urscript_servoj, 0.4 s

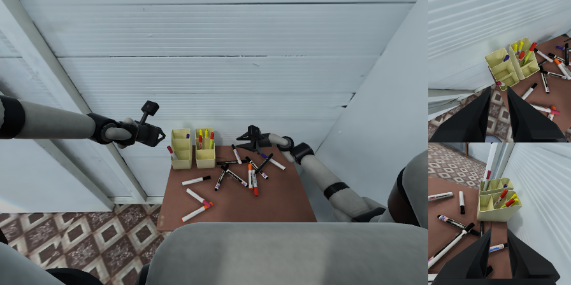R joints -6 27 -14 -92 -8 -18 -59, 557 -47 145, 27 88 -40, 91 -10 40, 30. L joints -84 58 -109 -88 89 -1 -6, 519 269 225, 64 -30 -71, -43 -90 -1, 29. Torso joints 692. Base. Camera 63 58 654, 70 0 -72, 0 -100 0
servoj([-0.0975, 0.4635, -0.2371, -1.5975, -0.1311, -0.3114, -1.0359]) # right
rq_move(170) # right
servoj([-1.4628, 1.0165, -1.9068, -1.5340, 1.5578, -0.0215, -0.0980]) # left
rq_move(172) # left
set_torso([0.692])
set_base([0.000, 0.000, 0.0000])

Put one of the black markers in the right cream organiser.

servoj([-0.1870, 0.5258, -0.2285, -1.5014, -0.1821, -0.4264, -1.1652]) # right
rq_move(168) # right
rq_move(171) # left
set_base([0.000, 0.000, 0.0001])
